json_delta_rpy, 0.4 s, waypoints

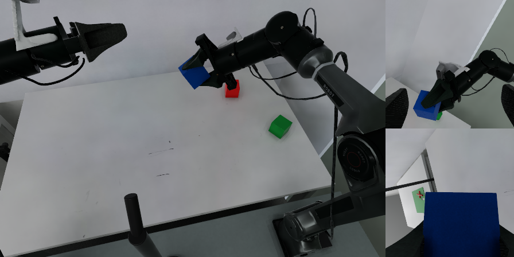R 333 -100 305, 34 74 -58, -26 -52 -81, 47. L 294 49 458, 32 -95 -4, -84 -30 45, 93. Camera -107 -14 700, 58 -11 -81, -19 -98 -1

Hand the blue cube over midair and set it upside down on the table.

{"right": {"position": {"x": 17.4, "y": -11.0, "z": -59.8}, "rotation": {"roll": -13.3, "pitch": -5.3, "yaw": 0.9}, "grip": 0.02}, "left": {"position": {"x": 0.6, "y": 6.8, "z": -6.2}, "rotation": {"roll": -0.6, "pitch": 1.4, "yaw": -0.5}}}
